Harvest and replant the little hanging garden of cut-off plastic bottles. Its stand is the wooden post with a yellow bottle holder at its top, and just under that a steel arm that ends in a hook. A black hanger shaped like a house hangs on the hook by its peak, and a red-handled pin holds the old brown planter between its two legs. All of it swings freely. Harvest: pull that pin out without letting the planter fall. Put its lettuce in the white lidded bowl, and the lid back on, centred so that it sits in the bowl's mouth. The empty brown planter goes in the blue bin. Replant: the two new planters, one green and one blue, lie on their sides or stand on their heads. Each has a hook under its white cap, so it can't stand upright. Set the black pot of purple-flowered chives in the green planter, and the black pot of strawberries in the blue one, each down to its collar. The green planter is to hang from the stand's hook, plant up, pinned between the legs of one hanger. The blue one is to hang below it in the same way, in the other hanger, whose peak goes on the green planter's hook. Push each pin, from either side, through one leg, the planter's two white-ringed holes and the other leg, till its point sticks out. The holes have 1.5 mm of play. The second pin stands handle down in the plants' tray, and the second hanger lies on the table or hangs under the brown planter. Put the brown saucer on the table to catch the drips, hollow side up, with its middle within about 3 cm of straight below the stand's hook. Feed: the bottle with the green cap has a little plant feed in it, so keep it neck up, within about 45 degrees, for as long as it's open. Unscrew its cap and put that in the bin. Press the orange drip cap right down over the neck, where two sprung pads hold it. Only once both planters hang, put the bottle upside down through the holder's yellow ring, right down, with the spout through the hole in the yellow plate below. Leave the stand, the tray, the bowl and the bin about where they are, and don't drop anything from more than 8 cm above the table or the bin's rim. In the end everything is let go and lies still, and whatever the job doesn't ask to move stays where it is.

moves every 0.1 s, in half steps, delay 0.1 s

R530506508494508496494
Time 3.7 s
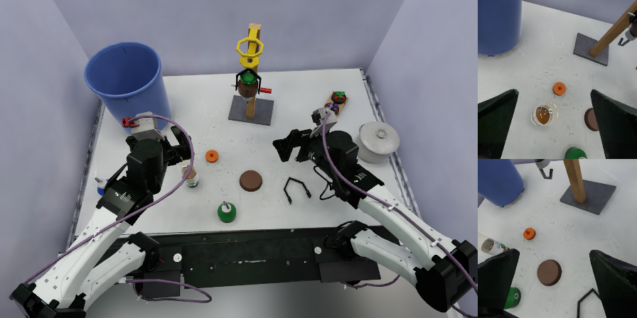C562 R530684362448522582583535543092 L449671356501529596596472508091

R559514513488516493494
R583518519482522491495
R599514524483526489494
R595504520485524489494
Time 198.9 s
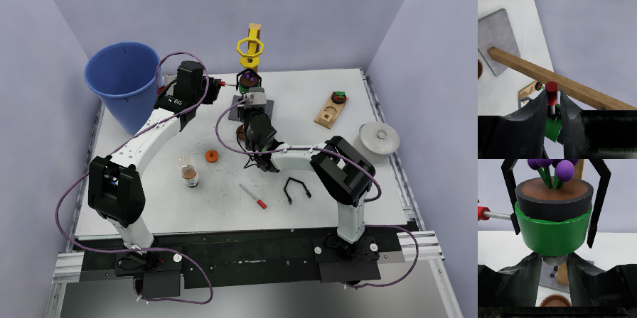C562 R503685407490484598599500510031 L479673409517551585507414550014

L504502500
hold
hold
hold
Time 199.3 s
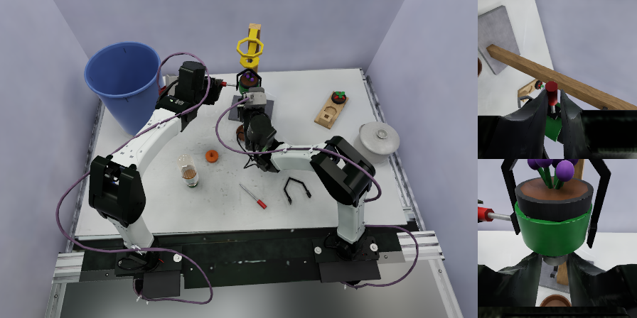C562 R503685407490484598599500510031 L480673409517551584507414550014

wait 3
L500502498500498502490
L502502498
L506502496502496502490
L512500493502496502490
L519500491502494504490
L519498491504496504490
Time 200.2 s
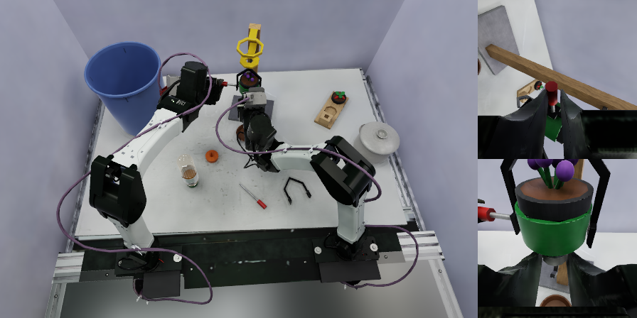C562 R503685407490484598599500510031 L481673408516550585506414550014

L516498493504494504490
L514498493504496502490
L516498493504496502490
L514498493
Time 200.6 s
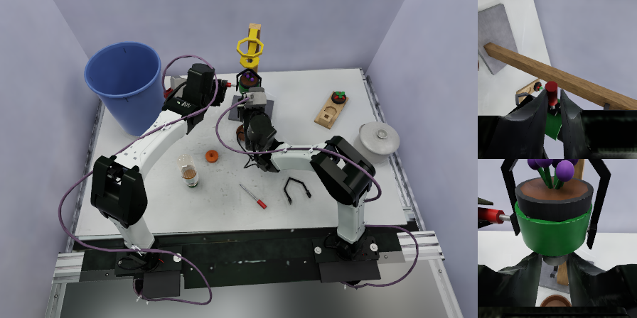C562 R503685407490484598599501510031 L484673407513550586506413549014

L510500497
L506500498
L504500498
L504500498
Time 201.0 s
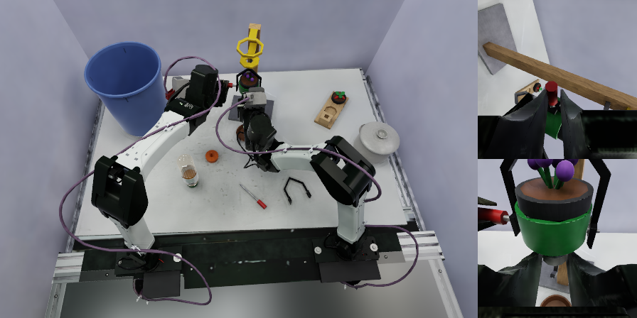C562 R503685407490484598599501510031 L485673407512549586506413549014

L504500498
L504500498
L504500498
L504500498
L504500498
L504500498
L504500498
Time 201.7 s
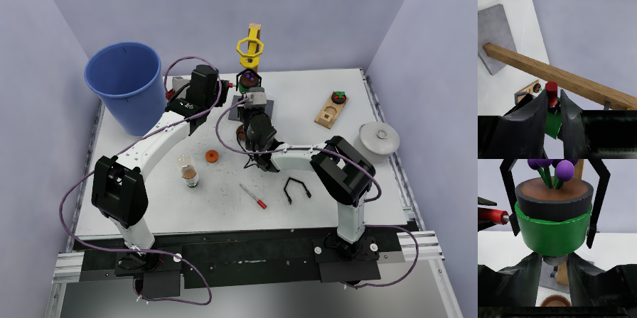C562 R503685407490484598599501510031 L485673407511549587506413548014

hold
hold
hold
hold
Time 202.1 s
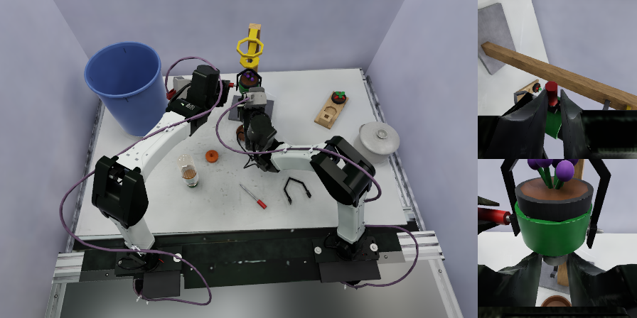C562 R503684407490483598599501510031 L485672407512548587506412548014

L498504500
L504504500
L510504501500504500490
L514504503
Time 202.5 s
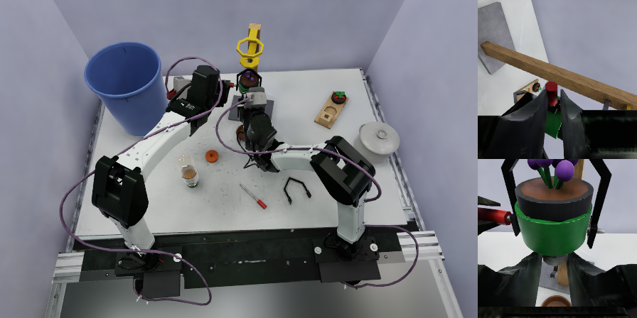C562 R503684407490483598599501510031 L486672407512548587506412548014

L514504503
L512504503
L506502500
hold
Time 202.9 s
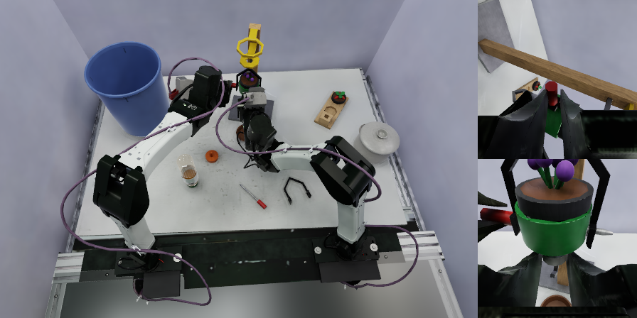C562 R503685407490484598599501510031 L487673407513548587506412547014

hold
hold
R502500500500500500518
R500500498500500500518
R500500498500500500517
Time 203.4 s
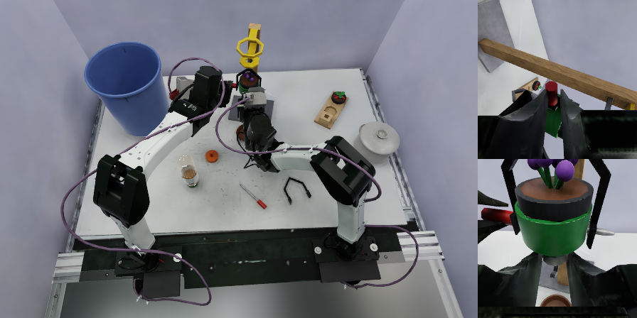C562 R503685407490484598599500510039 L488673407513548587507412547014

hold
hold
hold
R503504474
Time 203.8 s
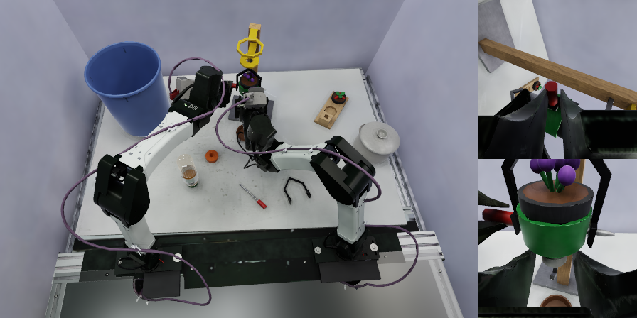C562 R503685407490484598599500510048 L488673407513548587507412547014

R507506450
R510512430 L500498500500502498522
R515510421 L500498500500502498522
R522500437500506502500 L500498500500502498521
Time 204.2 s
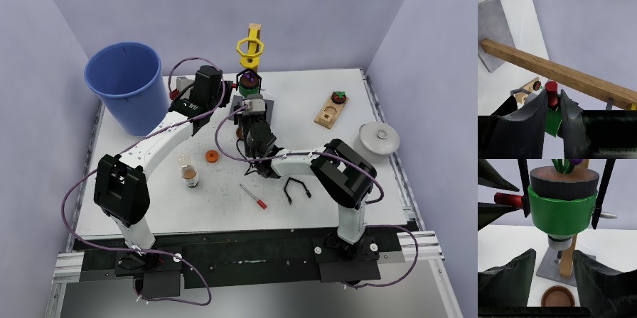C562 R501687400487485598599499513048 L488673407514548587507412548023

R529498454498508502500 L498496502
R538512460484506497505 L496496502
R550528461470504492505 L496496502
R555546453455502489509 L489486481
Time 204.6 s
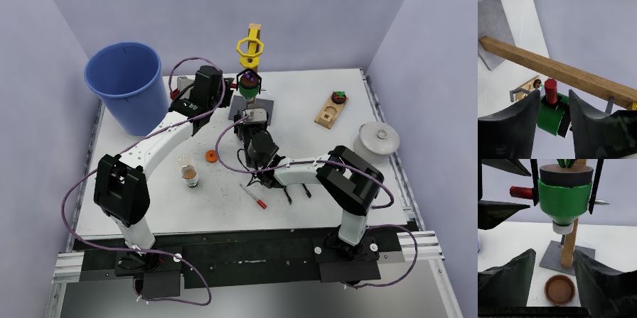C562 R503686392487486598599500514050 L488673406515548586507413548035

R555562449445500487506 L484476461
R557586445437498482510 L477470449
R557608443431496478506 L472464438
R561618441429496476509 L467476446500498504500
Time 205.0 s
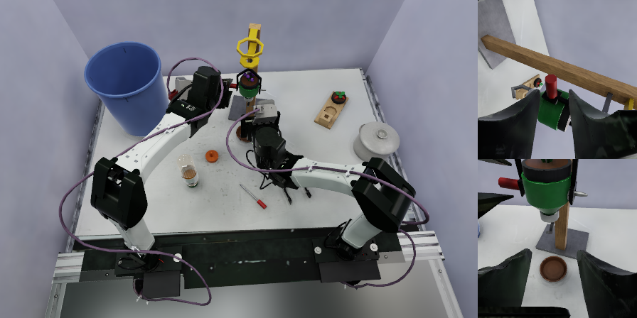C562 R508686385484504599599501515061 L487671404515548586507412548035

R565614442427496476506 L464496456496496506500
R565596448435500480510 L449526455487494515500
R559576449441500485506 L429546448481492523500
R553560453449502487500 L417548443480492527500
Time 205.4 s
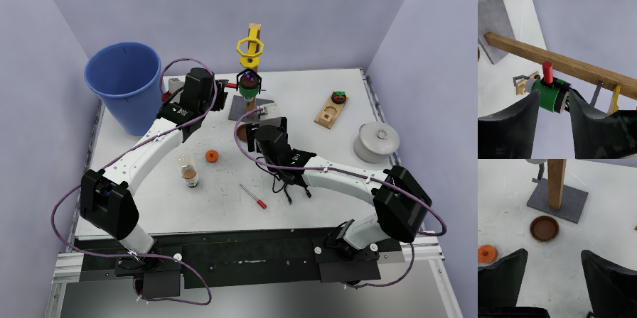C562 R516699376482537591598496521073 L483669397514550585510414549035

R551554455453502489506 L401542440480490529500
R551548457455502489506 L393540444482488531500
R551546457457502489500 L391544442480488533500
R542534468466504492500 L417542453482490527500
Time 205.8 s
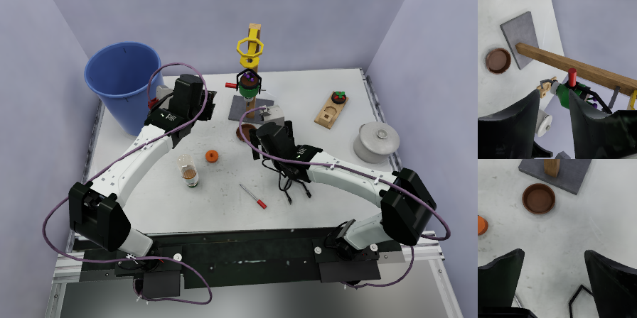C562 R520705371482554583597495524079 L473672391507557582517418555035

R540530466466504494505 L417544453482490527500
R542530466466504494505 L413548451480490529500
R546532463462504492500 L399554442478490531500
R542526470470504492500 L415540451483490525500
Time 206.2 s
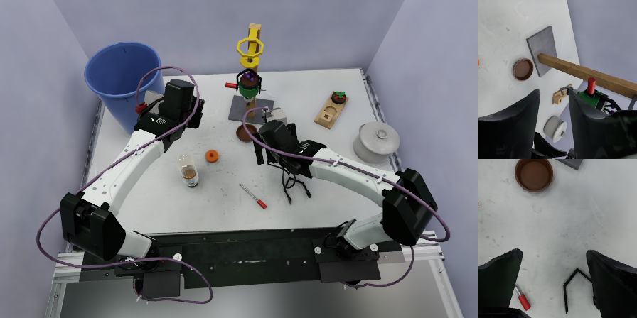C562 R524709366483567572596496526083 L462676384498564577525426562035

R540528466468504492506 L415540449482490527500
R540530464466504492506 L415542447482492529500
R546534461463504490500 L403552440478490533500
R540530468469504490500 L417544449482490527500
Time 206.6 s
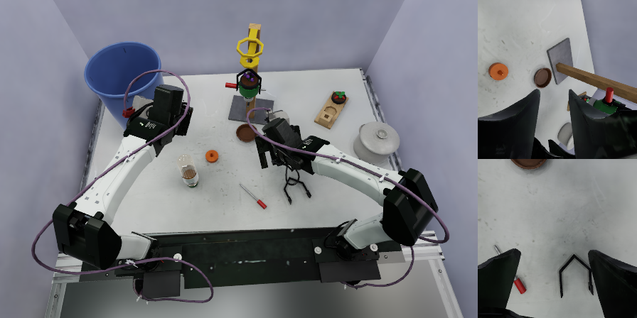C562 R527711362484575564596497528089 L454679380492567574531431566035

R540536464467504490500 L417540447482490527500
R542540462463502488500 L415544445482490529500
R546544459459502486500 L401550438478488531500
R542538466465502486500 L417542447480490527500
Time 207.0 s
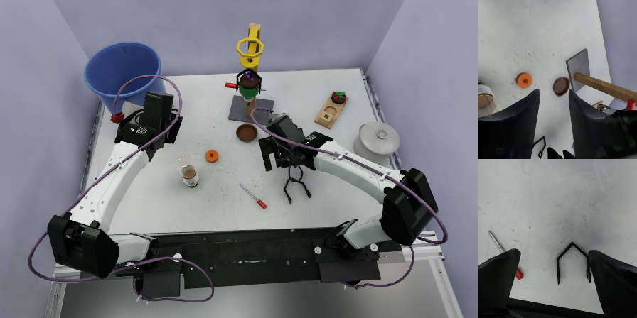C562 R530713358484583554596500529089 L445683374483570569536439571035

R542540460465500486500 L417540445480490527500
R542540458463498484500 L415542443480492529500
R547542457459498484500 L404550434478490533500
R542536464465498484500 L419542445480490527500
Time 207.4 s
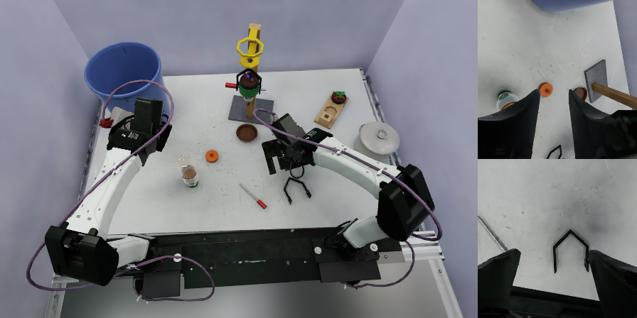C562 R534717354486590542596501529089 L435687368474573564540448575035

R544534460463498486500 L421540445480492527500
R545534457461496486500 L419540443480492529500
R549536453457496485500 L406548432476490533500
R542532458465498486500 L423538443480490527500
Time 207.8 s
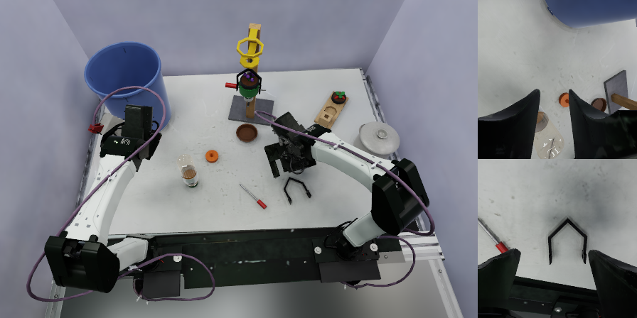C562 R537720350489595529595502531089 L425691363465574558543458580035

R545532453463496484500 L421536443480492527500
R545530451461496486500 L419540441480492529500
R549534447455496483500 L406546432478490533500
R545528455463498486500 L425534448482492527500
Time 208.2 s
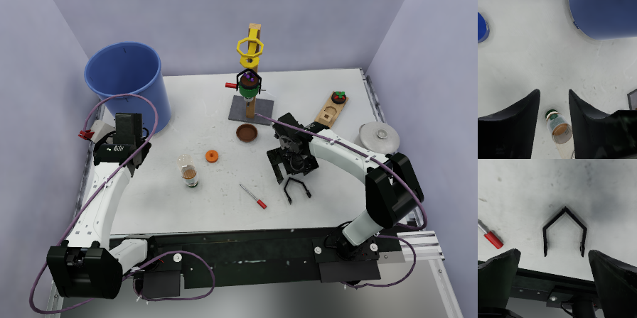C562 R541724346492599514594503533089 L414696355455574550545471584035

R536518464473500488500 L427528454484492527500
R528506472480500491500 L423528453484492529500
R525504475484500491500 L415536445482490531500
R525504477484502491500 L427530452484492527500
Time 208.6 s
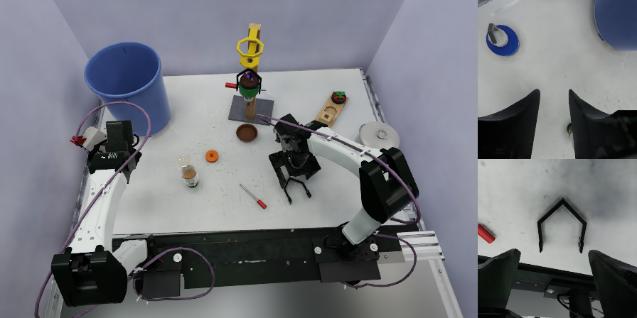C562 R543726344493599507594504534089 L404699349446572544546482587035

R523506479487502489500 L436522458487494523500
R521506483488502491500 L444518465489494521500
R515504487490502493500 L446520465491492522500
R510502493496500496500 L452520465491492520500
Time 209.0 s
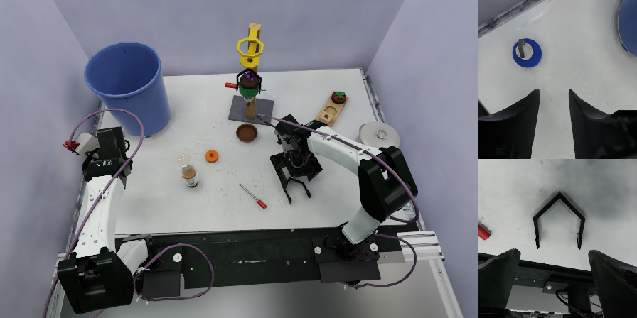C562 R545726342495600503594503533089 L398701346441570540547489588035

R504500496 L458518470491494518500
L462514472493492514500
L465514474493492514500
L470516472495492512500
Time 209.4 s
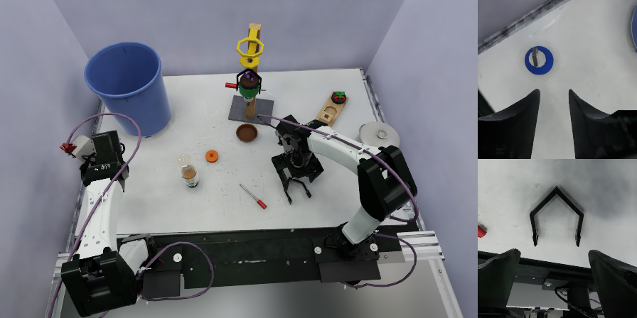C562 R546726341497600501594503533089 L394703343437568538547495588035

L472516472495492512500
L470516472495492512500
L473512476495492510500
L479512479496492508500
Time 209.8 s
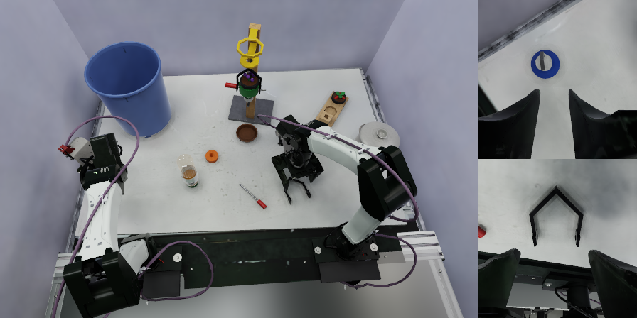C562 R546726341497600502594502533089 L391704342435566537547497588035

L485510481498492506500
L487510481498492506500
L487512481498492506500
L487512481498492506500
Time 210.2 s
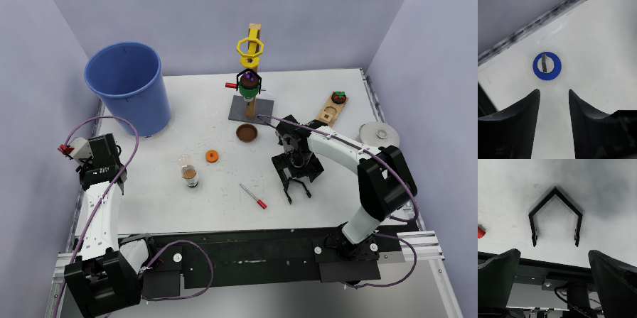C562 R546726341497600502594502533089 L390704342434565537547498588035

L489510483498492504500
L491504489498494502500
L494500496
hold
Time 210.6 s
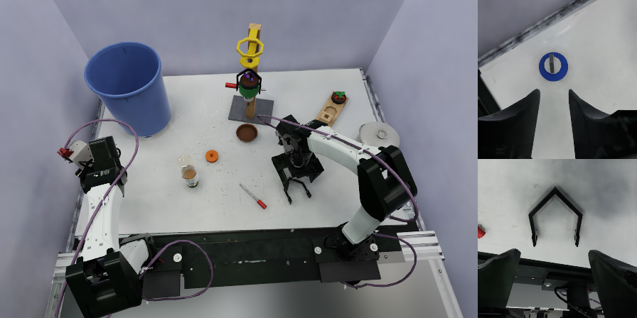C562 R546726341497600502594502533089 L389705340432565534545500590035

hold
hold
hold
hold
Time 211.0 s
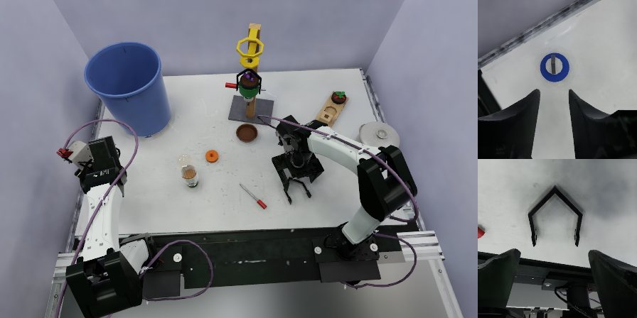C562 R546726341497600501594502533089 L389705339431565533544500590035

hold
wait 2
R500520500
R500538500
R500548498
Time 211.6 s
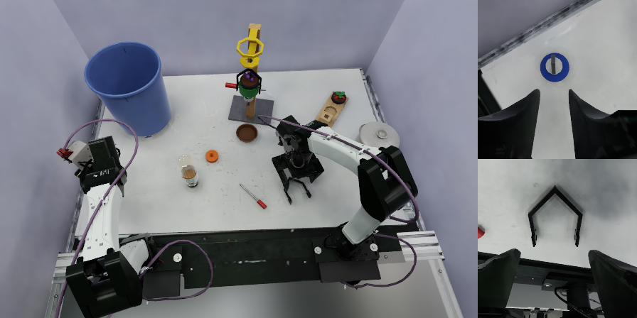C562 R546727341497600502594502533089 L389705339431565533544500590035

R498542504
R496538508
R493538510
R496538506
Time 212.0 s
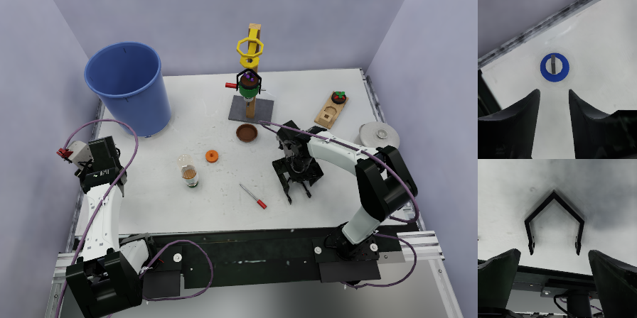C562 R547731340496600503594502533089 L389705339431565533544500590035

R498538504
R498534502
R498534502
R498534502
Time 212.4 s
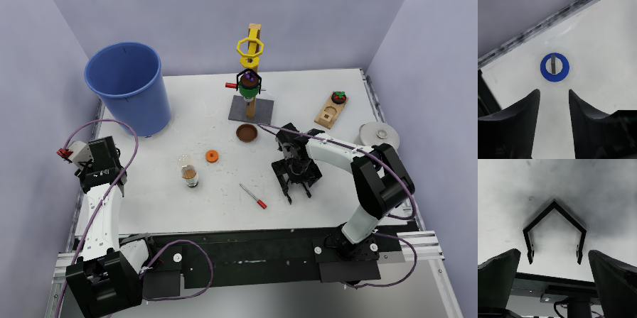C562 R546735341496600503594502533089 L389705339431565533544501590035

R498530502
R498524500
R500518500
R500516498
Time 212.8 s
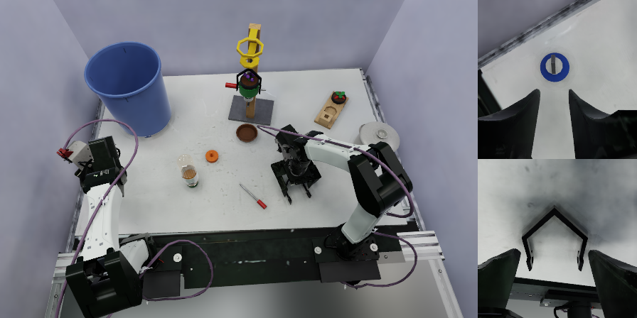C562 R546737341496600504594503533089 L389705339431565533544501590035

R500514498
R502514498494500498500
R502512498
R500508498
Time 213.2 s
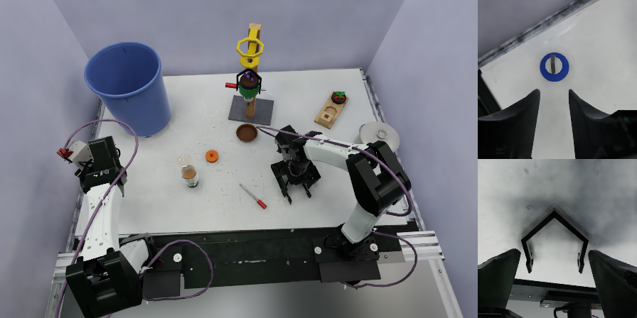C562 R546738341497600502594502533089 L389705339432565533544500590035

hold
R496498502
R498498504
R498498504
R498498502
R496498502
R496498502
R498498502
R498498502
R498498502
R498498502500500500460
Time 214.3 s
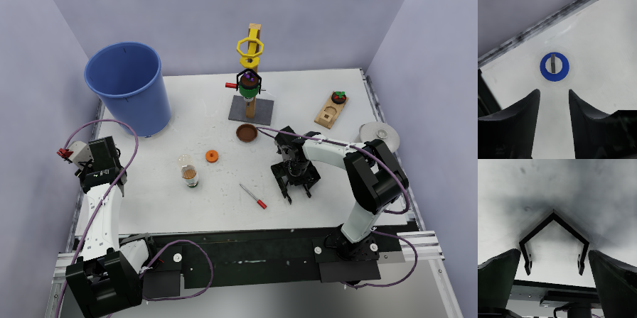C562 R547739340498600501594502533089 L389705339432565533544501590035

R498498502502500500460
R498498502502500500460
R498500502500500500460
R500498502500500500460
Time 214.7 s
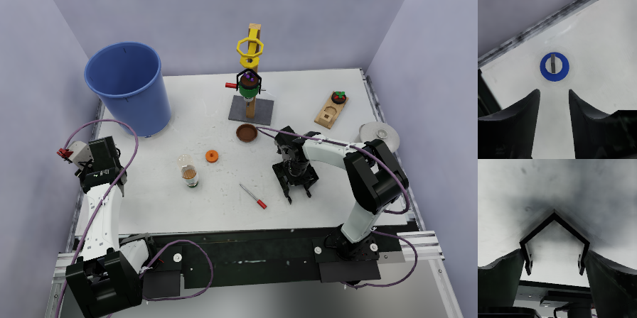C562 R546739341497600501594502533075 L389705339432565533544501590035

R500498502500500500460
R500500502
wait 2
R496470508504500502490
R491438516508500504490
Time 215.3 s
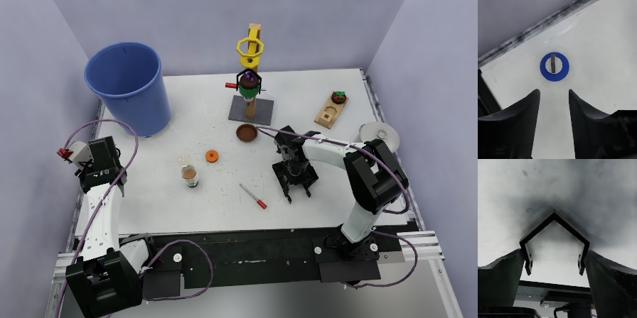C562 R546739341497600502594502533075 L389705339432565533544501590035

R491428514508500504490
R498426504506500504490
R502446494508502500490
R502464492508504498490
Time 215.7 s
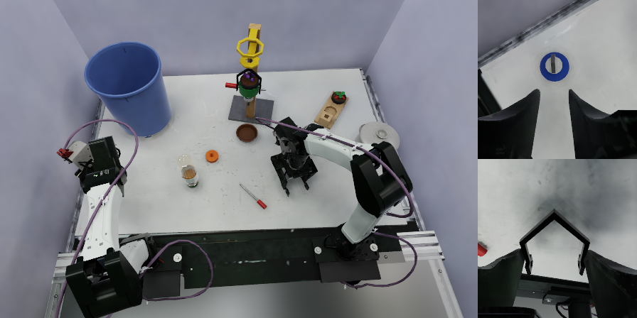C562 R544731345494600506594503533075 L389705339432565533544501590035

R492472504520508499490
R483470517534514500490
R478464529546518501490
R478464537554522501490
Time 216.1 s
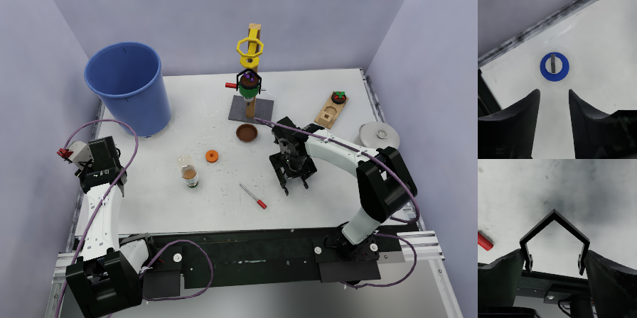C562 R541728345494599513594501533075 L389705339432565533544501590035

R482470539556526501490
R484476541558528501490
R485476543560528501490
R483472547562530502490
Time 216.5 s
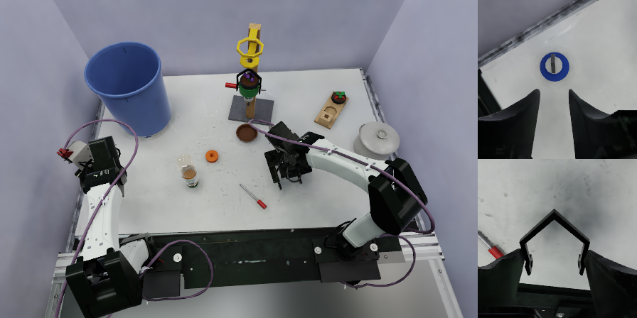C562 R536724349495593536596494528075 L389705339432565533544501590035

R483464553564530504490
R481460557566530506490
R481456559568530508490
R481452559570530510490
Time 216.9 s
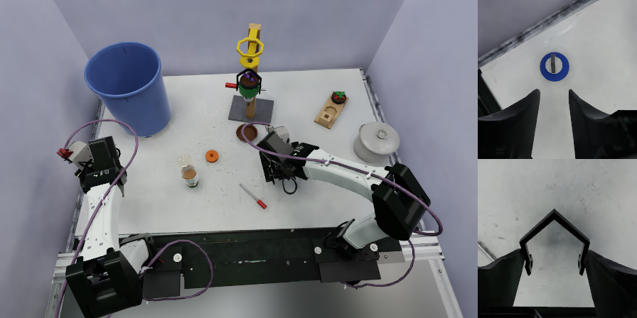C562 R531722353498582558597488519075 L389705339432565533544501590035

R478446563570530510490
R478444565571530512490
R474442571571530512490
R474450571570530510490
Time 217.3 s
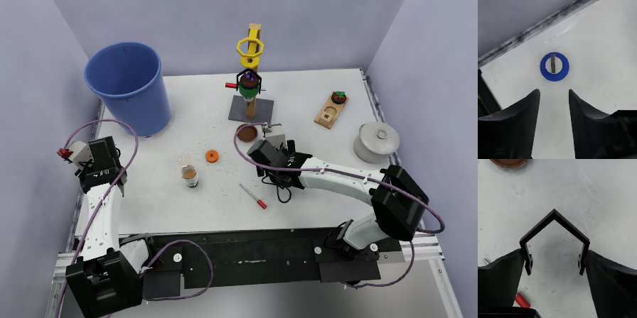C562 R525717361501562578599487509075 L389705339432565533544501590035

R470456572568530508490
R470452574568530508490
R465446578570528508490
R461440582570528508490
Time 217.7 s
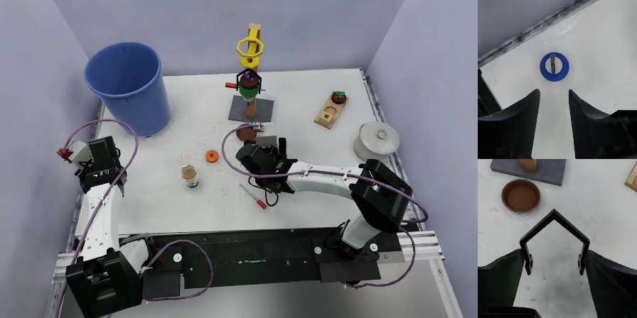C562 R518714371506540592599489498075 L389705339432565533544500590035

R474444561556524509490
R472438561551522511490
R468426560551520515490
R464428562549520515490
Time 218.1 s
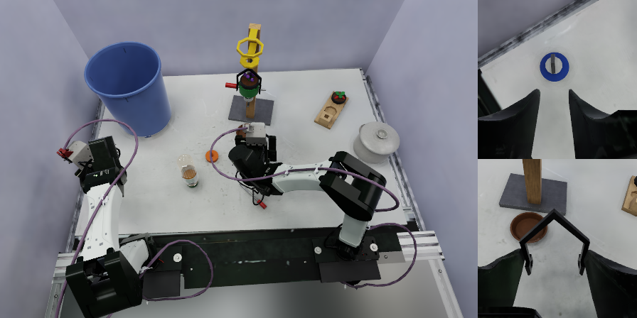C562 R511711382512515598599490489075 L389705339432565533544500590035

R469440554543518513490
R479444543537516512490
R486442537531514514490
R492448530527512514490
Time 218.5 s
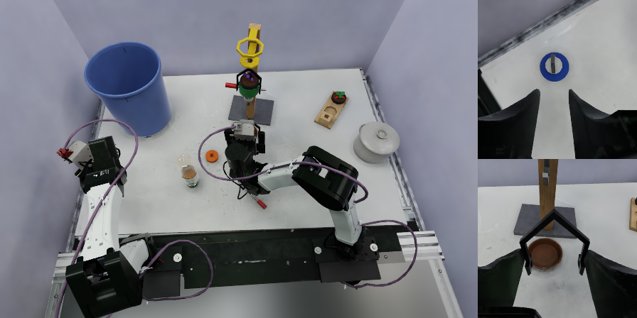C562 R504708389516499599599493484075 L389705339432565533544500590035

R498456526521512511490
R505466522518512509490
R507474520516510507490
R507476520514510507490
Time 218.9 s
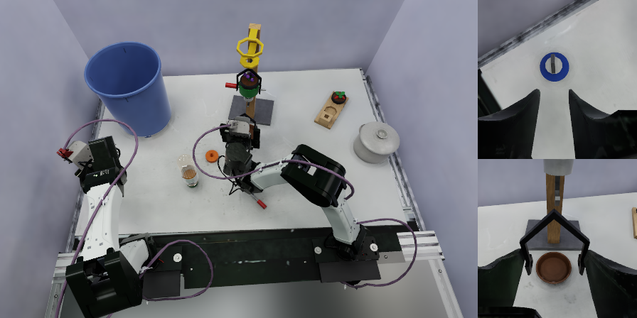C562 R501704392518492598598497482075 L389705339432565533544500590035

R507478520514508507490
R509480521512508507490
R513482517510508507490
R517486513506508506490
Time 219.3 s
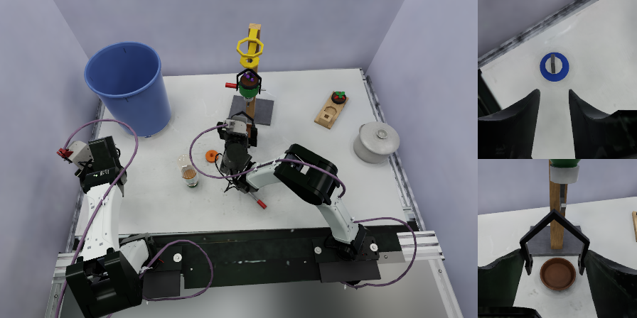C562 R499703394519488597598498480075 L389705339432565533544500590035

R519488511506506506490
R520488509504506506490
R518490509504504506490
R518492509504504504490
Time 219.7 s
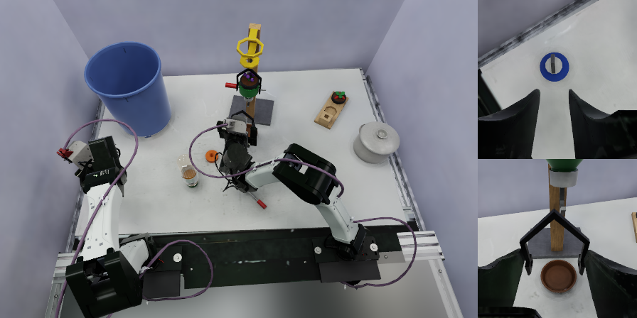C562 R499702394520487597598499479075 L389705339432565533544500590035

R516492509504504504490
R510494505
R504498500
hold
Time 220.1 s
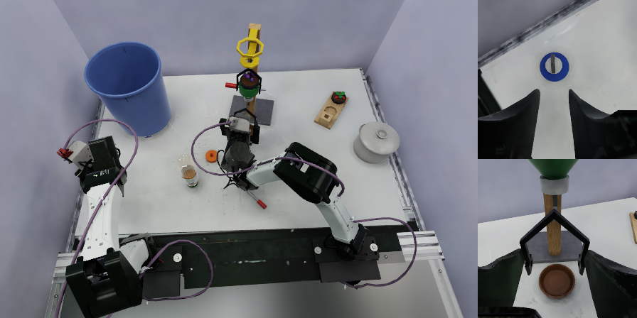C562 R501701396523486596597502477075 L389705339432565533544500590035

hold
hold
R500504498
R500504498
hold
hold
R500504498
R500504498
R500504498
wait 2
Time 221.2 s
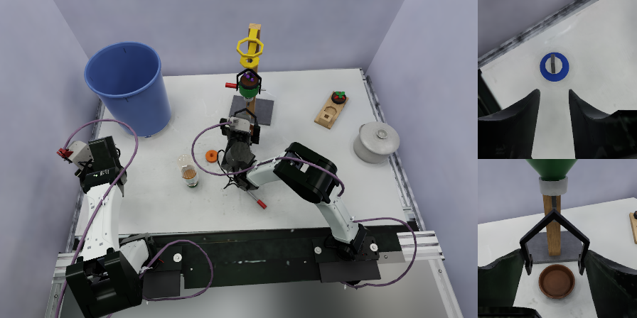C562 R502701396523486596597502477075 L389705339432565533544500590035

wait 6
R502502506
R505504512
R507504520500496500490
R510504531
R512502539502492500490
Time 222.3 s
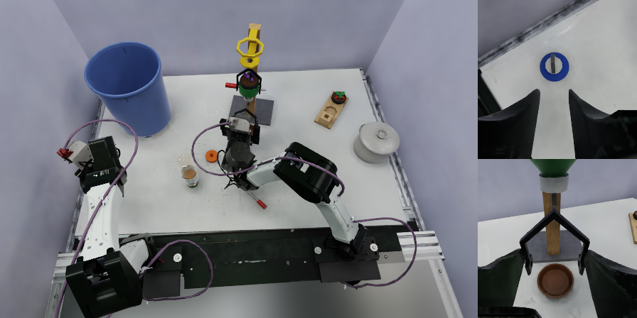C562 R502702396522487597597500478075 L389705339432565533544500590035

R509498545502490502490
R505496544504488502490
R502496540504486502490
R500492530504488504490
